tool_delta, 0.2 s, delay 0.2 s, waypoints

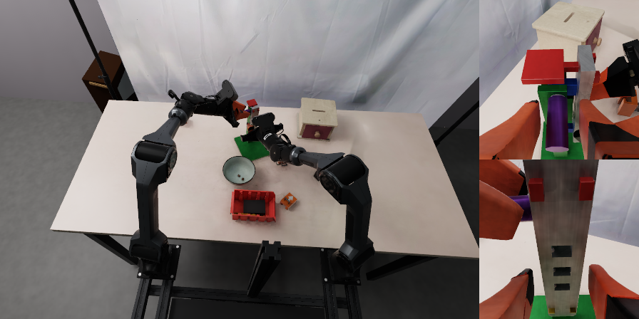R 75 785 673, -34 39 86, 93 -1 37, 45. L 30 727 687, 82 48 32, 36 0 -93, 32. Camera 943, 2 84 54, 100 -2 0

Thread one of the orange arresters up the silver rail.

R492504455500501500501 L495501459500498500501
